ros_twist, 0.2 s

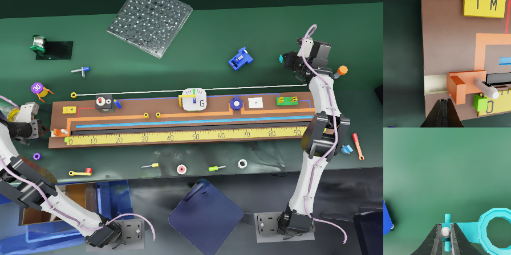R 650 -392 69, 71 26 -66, -3 -92 -40, 7. L 378 564 90, 25 -24 -94, -1 -97 25, 0. Camera 81 24 1084, 27 -1 -96, -5 -100 0

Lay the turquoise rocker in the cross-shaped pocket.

right_twist: {linear: {x: -0.134, y: -0.049, z: 0.050}, angular: {x: -0.22, y: 0.08, z: 0.02}}
right_gripper: {position: 0.000}
left_twist: {linear: {x: 0.000, y: 0.000, z: 0.000}, angular: {x: 0.00, y: 0.00, z: 0.00}}
left_gripper: {position: 0.000}
